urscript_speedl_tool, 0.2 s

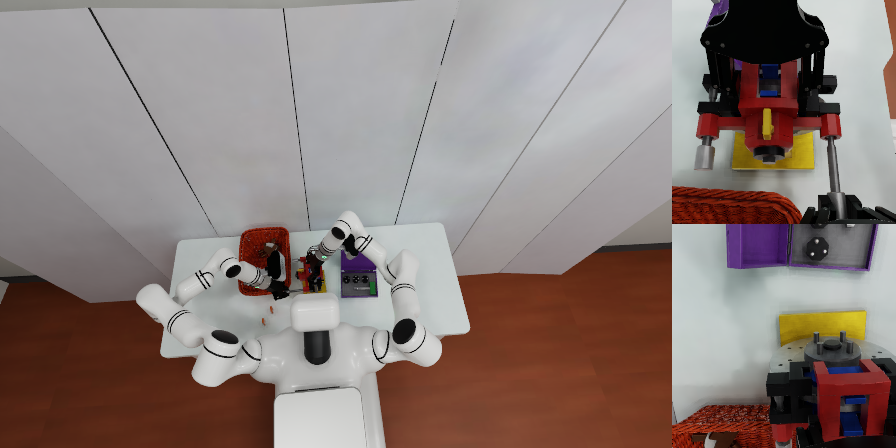R -97 1241 518, -37 93 -5, 15 0 -99, 54. L -185 1265 444, 40 91 6, 14 0 -99, 17. Camera 1420, 0 87 50, 100 0 0

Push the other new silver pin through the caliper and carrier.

speedl(in_tool([-0.008, 0.001, -0.002, 0.01, -0.02, 0.02]), a=5) # right
rq_move(200) # right
speedl(in_tool([0.047, 0.001, 0.022, 0.00, 0.00, 0.00]), a=5) # left
rq_move(255) # left
